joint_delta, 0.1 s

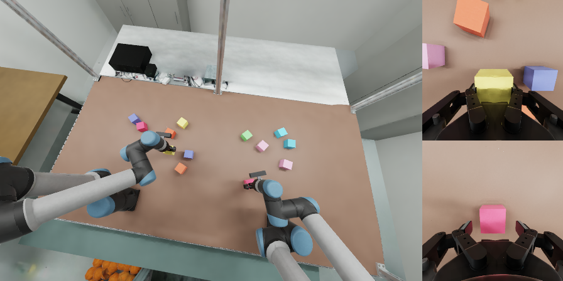R joints -164 -104 147 -133 -90 -3, 232 -322 88, 0 0 -100, 33 -95 0, 85. L joints -230 -86 127 -131 -90 -52, 375 288 109, 0 0 -100, 2 -100 0, 54. Camera 250 -34 959, 27 4 -96, 15 -99 0

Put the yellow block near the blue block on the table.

R501510506484500500501 L499519513470500499460
